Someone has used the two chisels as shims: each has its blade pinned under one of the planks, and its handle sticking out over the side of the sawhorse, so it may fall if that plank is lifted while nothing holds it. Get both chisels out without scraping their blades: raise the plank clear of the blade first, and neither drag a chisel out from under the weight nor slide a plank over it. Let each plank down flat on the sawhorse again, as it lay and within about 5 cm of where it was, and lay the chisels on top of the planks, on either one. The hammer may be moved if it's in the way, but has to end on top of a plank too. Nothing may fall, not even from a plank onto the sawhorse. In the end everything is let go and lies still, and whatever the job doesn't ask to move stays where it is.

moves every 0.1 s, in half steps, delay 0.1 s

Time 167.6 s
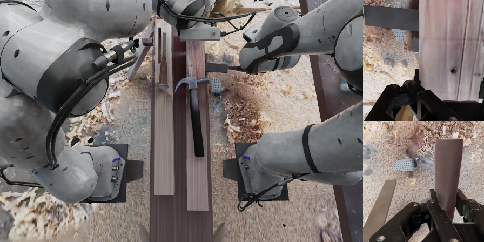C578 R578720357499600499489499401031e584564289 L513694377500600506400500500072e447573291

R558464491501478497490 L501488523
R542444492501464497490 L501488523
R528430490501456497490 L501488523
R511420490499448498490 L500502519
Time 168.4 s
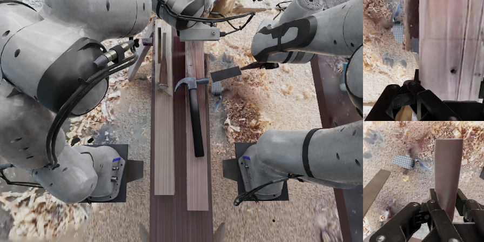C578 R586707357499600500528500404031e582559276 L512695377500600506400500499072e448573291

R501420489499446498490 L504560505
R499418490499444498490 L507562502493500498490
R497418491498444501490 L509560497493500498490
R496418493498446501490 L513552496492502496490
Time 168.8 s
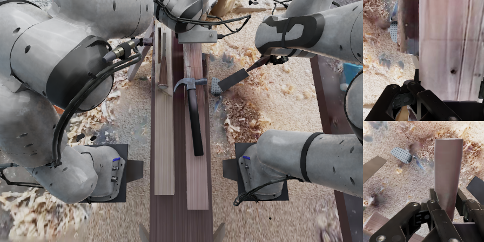C578 R586697356500600500553500415031e579557266 L510700378499600505400499498072e449575293

R496420495498448501490 L517544494492502496490
R497438499498462501490 L521534493492502496490
R496448499498468501490 L523532492492502496490
R495454497497472503490 L523532492491502497490
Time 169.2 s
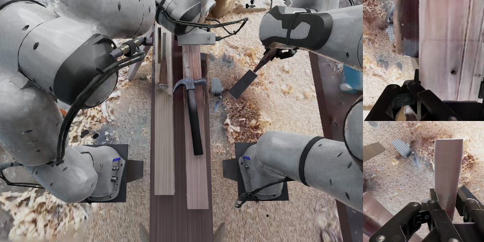C578 R586688356500600500572500431031e577556258 L509704378498600505400498498072e450576295

R496466499497480503490 L523536492490502495490
R496474499497490503490 L523538492490502495490
R496482501 L523540492490502495490
R496486499 L523540492492502494490
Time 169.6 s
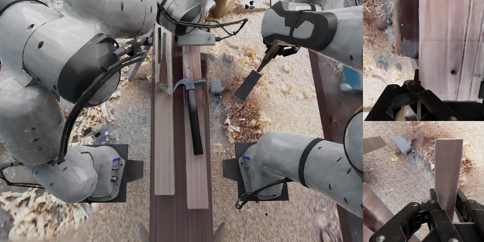C578 R586684356500600500579500438031e577556255 L509706379498600503400498498072e450578296

R496488499 L524540490492504496490
R496486501 L524540490492504496490
R496486501 L524540490492504496490
R496486501 L523540488494502496490
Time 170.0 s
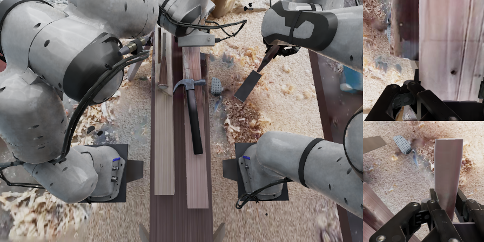C578 R586684356500600500579500438031e577556255 L509709379498600503400498498072e451579297

R496486501 L523534488494502494490
R496486501 L523534488494502494490
R496488501 L523534488494502494490
R496492501 L523534488494502494490
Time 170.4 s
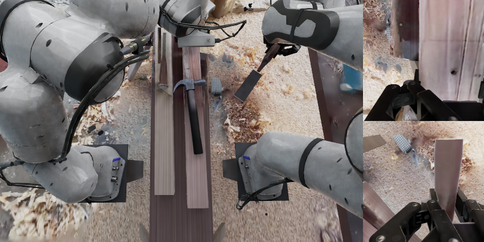C578 R586683356499600499579500438031e577556255 L509709379498600503400498498072e451579297

R498496501 L523534488494502494490
L523534488494502494490
L521534489494502496490
L519532487495502497490
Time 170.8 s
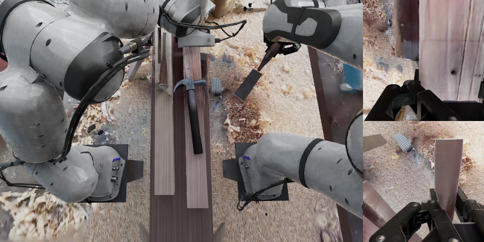C578 R586683356499600499579500438031e578556254 L510709379499600503400499498072e451579298

L519532487495502497490
L519530487495502497517
L519530487495502497517
L519518487495502497517
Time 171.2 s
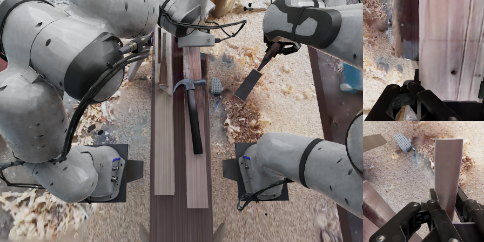C578 R586683356499600499579500438031e578556254 L510709379499600503400499498075e451579298

L513512487493502498510
L502502489494500500500
L498492488492500501500
R487500492500498500490 L497470486492500501500
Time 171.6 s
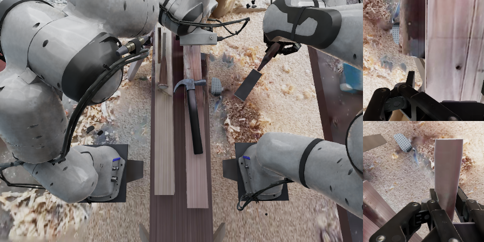C578 R586683356499600499579500438031e578556254 L513706380501600504400501499089e451578297

R473500484500494500490 L497452484492500503500
R473500484 L494468481492500503500
R456500470501492497490 L489468479491500503500
R441502457501488497490 L480472479489500506500
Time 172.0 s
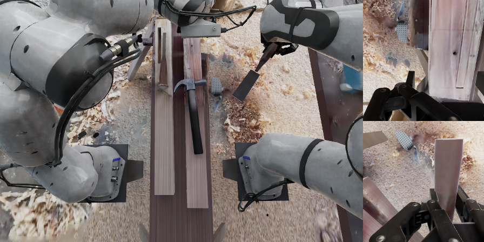C578 R583682355498600498580500440031e577556253 L515694380503600505400503499089e448574293

R440502453501488497490e502502451 L478482480489500506500
R431502445501488497490e504504442 L470480480489500506500
R428500444501490497490 L461480477491500505500
R427500440501490497490 L454478477491498505500
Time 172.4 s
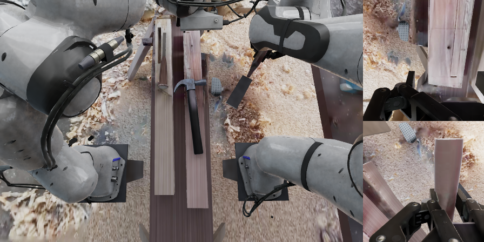C578 R572682350498600498585500447031e577556249 L514683379503600505400503499089e445571289

R449500454503494497490 L459498478491498505500
R449500454503494497490 L441504469492500507500
R444502451503494497490 L426510462492500507500
R431502445501492497490 L409508457494500506500
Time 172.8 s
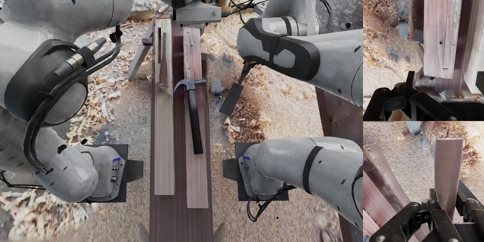C578 R561682343498600497588500453031e578557242 L510674378503600505400503499089e440567285

R447502457503494497490 L421518461494500506500
R445502455503494497490 L410520459494500506500
R442502454503492497490e513508464 L402524455496500506500
R432504447503492497490e514508466 L391526452496500508500
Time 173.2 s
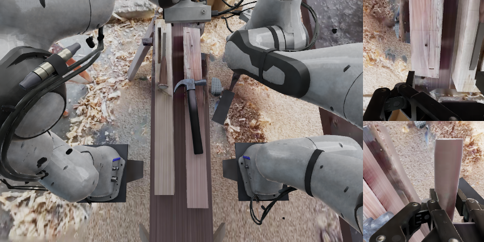C578 R551682337498600497591501459031e578558238 L501669375503600506400503499089e435563279

R448504458503494497490 L409532461496500506500
R447504457503494497490 L409528461497500505500
R445504457501494497490 L405528462500500506500
R435504450501492497490 L396526459
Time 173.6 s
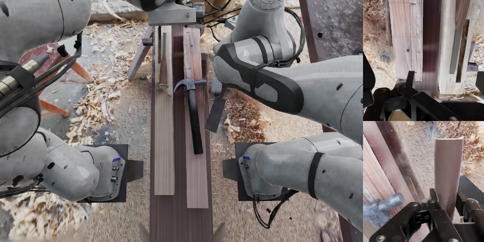C578 R542682331498600497594501465031e580558235 L490667371502600506400502498089e429559272

R451504462503496497490 L413530468
R449504460503494497490 L411526467501502504500
R444504458503494497490 L408524466
R433504453503492497490 L396522461504502505500
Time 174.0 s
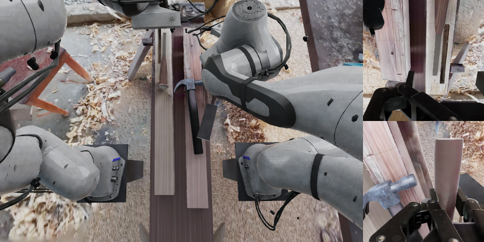C578 R533682326498600497595501470031e581559234 L481665367502600507400502498089e423557265

R449504462503494497490 L415526467
R445502464503494497490 L414524466
R440500465501494497490 L411524462501500504500
R427500459502492499490 L401522462
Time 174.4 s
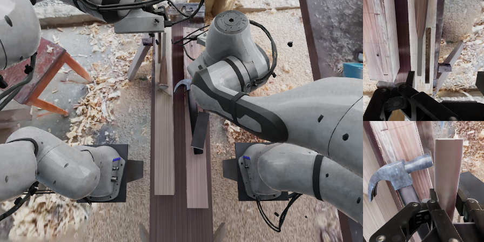C578 R524682319499600497597500476031e582559232 L470662364502600509400502499089e417556257

R441500469 L418526469
R438504466501494497490 L415522467501502504500
R433506465501494497490 L412520464
R421506459499492498490 L402518461501502504500
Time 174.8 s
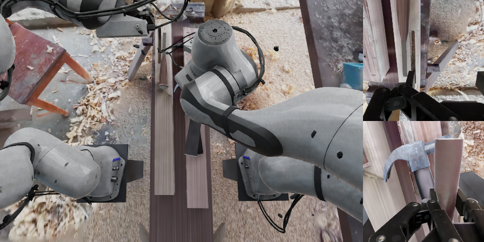C578 R514681313499600498599501483031e582559232 L458659360502599512400502498089e412556248

R435508469499494498490 L421522467
R432508468499494498490 L418520464499500504500
R428510467499494498490 L413518462
R417510460499492498490 L404516459499500504500
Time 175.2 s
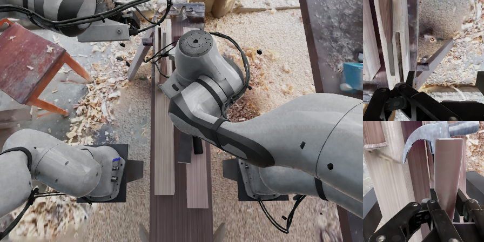C578 R505681307499600499599500489031e580559234 L447657357502599515400502498089e407558239

R433510470499494498490 L420520464
R428512469497494499490 L419518460
R427512470499492498490 L416516457496502506500
R416512465500492500490 L404514454496502506500
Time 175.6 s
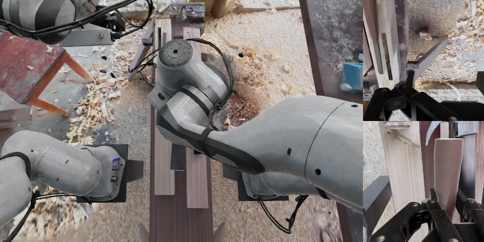C578 R495680301500600498600500495031e578558237 L436654354502598517400502498089e403560231

R432512472500494500490 L423518460496502506500
R437528477502494499490 L421518459
R441540482502494499490 L421518459495500504500
R449544488 L427520464495500504500
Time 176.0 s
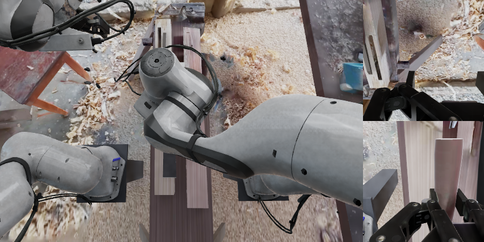C578 R487682295500600497600500501031e575557241 L426652350501598519400502498089e401563222

R459556493 L432520466495500504500
R468560500 L442522467495502504500
R479552505 L457526472493502504500
R484550508 L471530478492502503500
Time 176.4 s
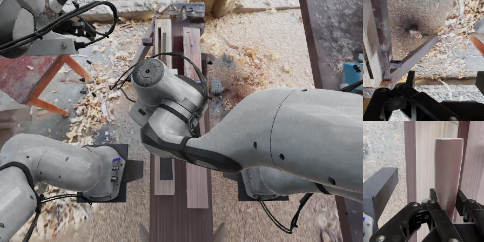C578 R483687293500600496600500502031e571557246 L418650348502598521400502498089e400566217

R486546509 L482532483491500503500
R489544510 L485534486489500504500
R490538508 L485536488489500506500
R492534507 L486536490489500506500
